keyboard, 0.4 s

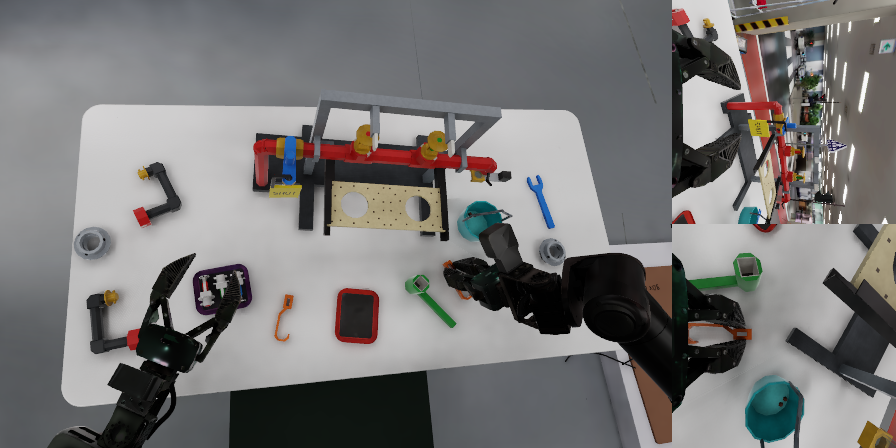R 387 824 132, -18 92 35, 85 -3 52, 16. L -86 670 107, 36 10 93, 93 1 -37, 65. Camera 850, 16 95 25, 99 -16 0

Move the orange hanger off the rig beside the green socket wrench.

R> a1 f12 x16
